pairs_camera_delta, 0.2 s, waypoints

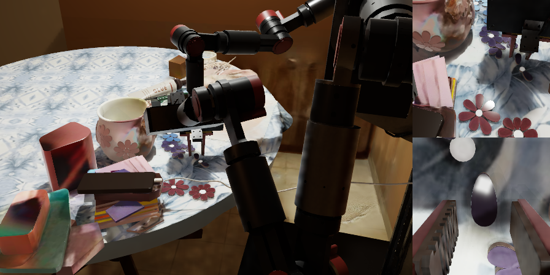R -27 34 1170, 0 85 52, -100 5 -7, 27. L -64 -30 916, -20 6 98, 97 -13 21, 70. Camera 666, -1 -85 -53

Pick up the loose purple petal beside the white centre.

R: position x=+0 y=+1 z=+1 rotation rx=-0.1 ry=+0.0 rz=-0.2 grip=-1 | L: position x=+0 y=+0 z=+0
